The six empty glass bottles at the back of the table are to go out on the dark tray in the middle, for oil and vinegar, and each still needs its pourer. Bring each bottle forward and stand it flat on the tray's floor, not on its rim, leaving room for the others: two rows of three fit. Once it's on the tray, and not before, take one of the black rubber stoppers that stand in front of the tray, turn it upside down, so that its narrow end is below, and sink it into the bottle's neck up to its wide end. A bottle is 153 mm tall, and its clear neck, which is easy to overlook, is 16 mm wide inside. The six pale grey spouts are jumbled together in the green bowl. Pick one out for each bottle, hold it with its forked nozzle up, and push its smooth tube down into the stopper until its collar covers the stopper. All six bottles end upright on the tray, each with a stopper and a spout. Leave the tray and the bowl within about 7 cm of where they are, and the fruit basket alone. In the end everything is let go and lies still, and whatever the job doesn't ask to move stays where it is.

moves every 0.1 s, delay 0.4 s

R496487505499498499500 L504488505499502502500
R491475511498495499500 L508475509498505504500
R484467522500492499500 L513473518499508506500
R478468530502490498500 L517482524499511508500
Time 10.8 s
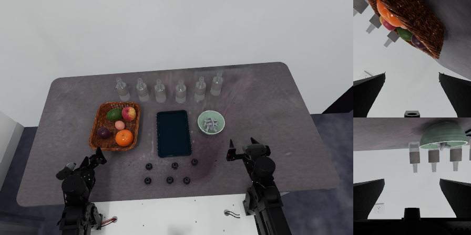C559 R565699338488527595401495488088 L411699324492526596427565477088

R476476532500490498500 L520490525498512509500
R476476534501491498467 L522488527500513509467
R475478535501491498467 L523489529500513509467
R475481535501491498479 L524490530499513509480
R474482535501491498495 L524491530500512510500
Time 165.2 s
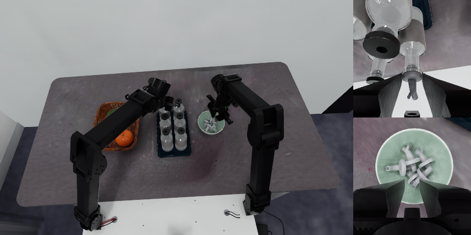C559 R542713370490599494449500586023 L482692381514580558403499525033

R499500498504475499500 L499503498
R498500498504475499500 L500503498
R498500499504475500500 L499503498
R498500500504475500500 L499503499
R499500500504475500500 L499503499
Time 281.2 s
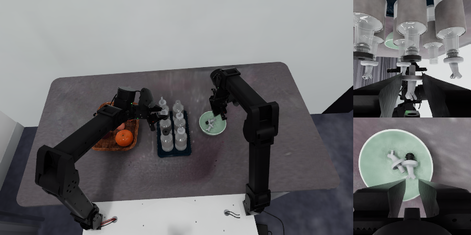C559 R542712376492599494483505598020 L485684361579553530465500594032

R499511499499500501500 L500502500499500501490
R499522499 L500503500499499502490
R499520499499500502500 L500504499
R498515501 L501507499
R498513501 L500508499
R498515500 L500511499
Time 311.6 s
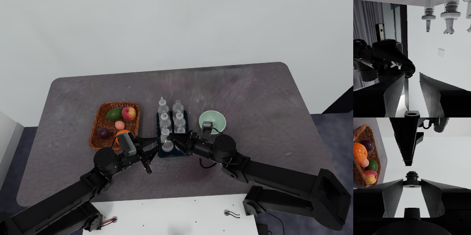C559 R491665326408501539499400500028 L483667322586501552448500586030

R502503511510500488490 L470503506496490502500
R502504512510499487490 L471502505496490502500
R502504515511499485490 L467501507495488502500
R502503511509499488490 L474499505497490501500
R502504512510498486490 L478499504497492501500
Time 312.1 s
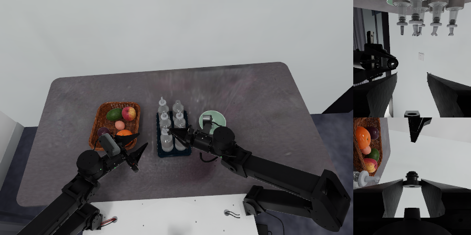C559 R492665331409508541486402487028 L466668325574508567433503574049

R503504516512497484490 L478499505498492501500
R504503519514495482490 L486497503499495500500
R504504519513494482490 L496496500
R503505519513493482490 L501494499
R503506519513493482490 L502494499
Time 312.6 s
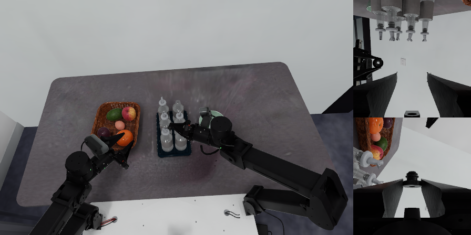C559 R492665337411519541468409473028 L452670328560516578421505561049

R504507519513491482490 L502494498
R504507520513490482490 L502494498
R504508520513489483490 L502495499
R504509519512488483490 L501497500
R504510519512487484490 L501498500
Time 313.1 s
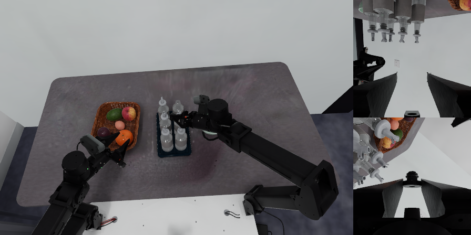C559 R493666348414534539450428452028 L449671328557517580418506557049

R504510519512486485490
R504511520511485486490
R504511520511485486490
R504512519511484487490
R503513518511482488490
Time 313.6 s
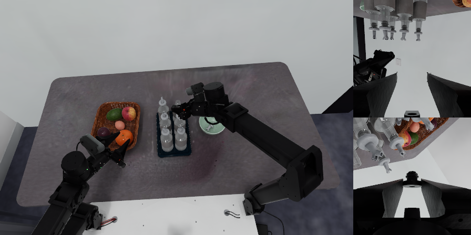C559 R495669358418547533445453431028 L450669328559516580419505559049

R503514519510481490490
R504514518510481490490
R504515518509481492490
R503515517509480493490
R502512509505486496490
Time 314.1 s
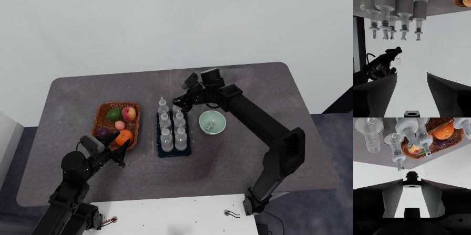C559 R496673369421557524457477413028 L450669328559516580419505559049

R502511505504488497490
R500509506504488498490
R501512508504488498490
R501510504502491499490
R500509500501494500490
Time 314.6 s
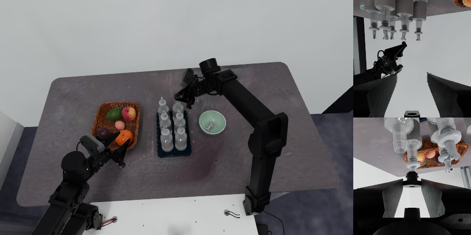C559 R497678378423563513478493403028 L450669328559516580419505558049

R499509499500496500490
R499511499499496500490
R500512500499496500490
R500511499499497501490
R500509499500497501490
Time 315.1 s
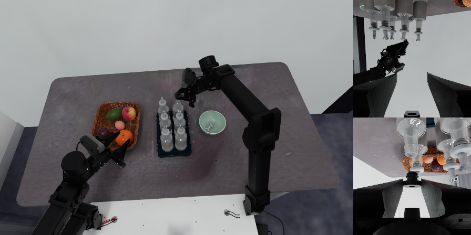C559 R498681381424564507490500400028 L450669328558516580419505558049

R499507499
R499505499
R499505498
R499504498
R499504498
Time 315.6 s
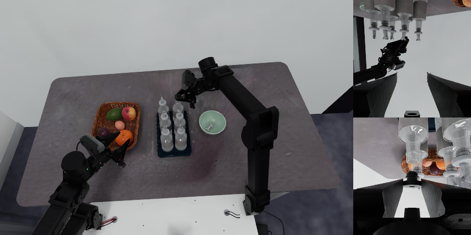C559 R498684381424564506494502400028 L450669328558516580419505558049

R499504499
R500503499
hold
hold
hold
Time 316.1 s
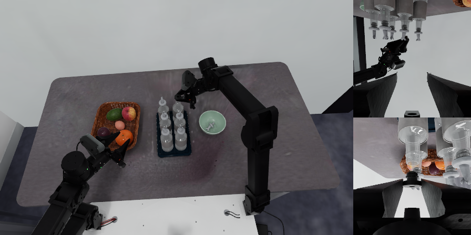C559 R497684381423564505495502400028 L450669328558516580419505558049

hold
R500501500
R500503500
R500505500
R500506501
R500507501
R500508501
R500509500
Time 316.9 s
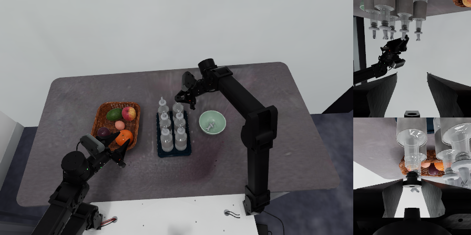C559 R497686381423564504496500400028 L450669328558516580419505558049

R500508501
R500507501
R500507501
R499508500
R499507500
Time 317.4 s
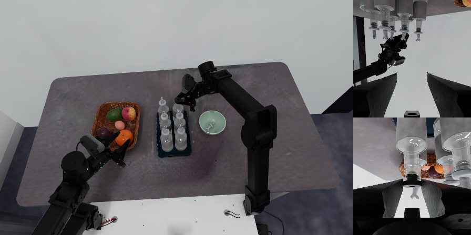C559 R498689381423564504496501400028 L450669328558516580419505558049

R500504500
R500502500
hold
hold
R500501500499500500514
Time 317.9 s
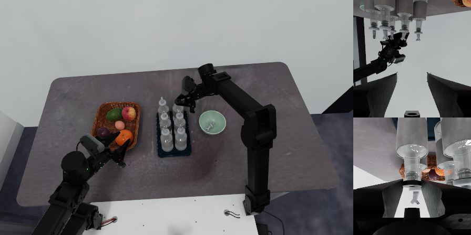C559 R498692381423564504495501400028 L450669328558516580419505558049

R500501500499500500514
R500500500500500500512
hold
hold
hold
hold
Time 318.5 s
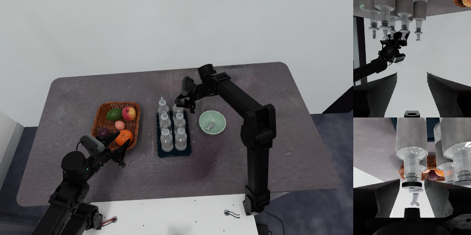C559 R498693381423564504496500400039 L450669328558516580419505558049

R508490500501501498500
R516480499502502496500
R524486498506501490500
R526498497508499485500
R526510496508497481500
R527514495508496480500
R527515495508495480500
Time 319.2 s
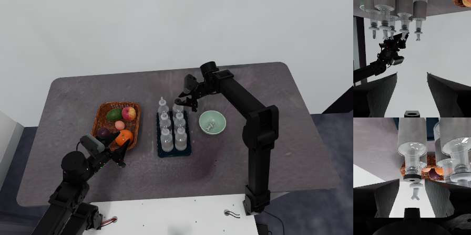C559 R501688381425566506495503400040 L450669328558516580419505558049

R526516495507494480500
R524517495506493480500
R523516495505492480500
R523516494505491480500
R523516494504491480500
